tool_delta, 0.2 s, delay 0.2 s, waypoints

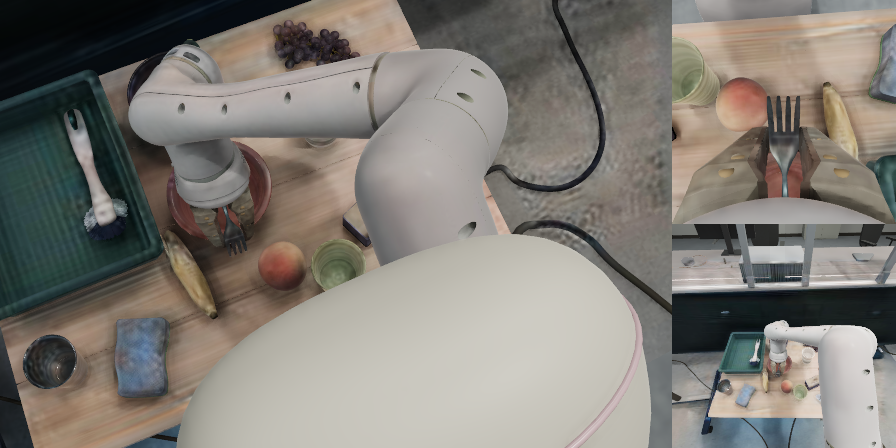R -149 1160 340, 13 91 -39, -95 0 -31, 26. Camera 1277, 0 96 29, 100 0 0

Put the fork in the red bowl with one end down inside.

R495499513500499501474
